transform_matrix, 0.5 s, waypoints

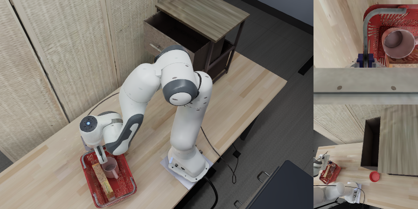R 280 310 161, 15 -6 -99, -94 31 -16, 8. Camera -330 514 1315, 42 -41 -81, -70 -71 0
matrix: -0.314 -0.937 0.153 0.280 -0.949 0.308 -0.062 0.310 0.011 -0.165 -0.986 0.161; gripper: 0.008

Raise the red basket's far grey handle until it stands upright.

matrix: -0.329 -0.832 0.446 0.269 -0.944 0.290 -0.157 0.310 0.002 -0.473 -0.881 0.174; gripper: 0.002
